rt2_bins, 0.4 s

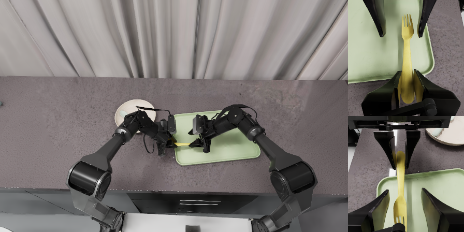R 294 -6 99, -3 69 -72, 100 4 -1, 50. L 280 71 74, 2 -57 -82, -100 -4 0, 18. Camera -125 47 878, 56 3 -83, 5 -100 0

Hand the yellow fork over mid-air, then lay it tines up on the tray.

0 128 129 127 128 129 128 129 128 128 128 128 128 129 219
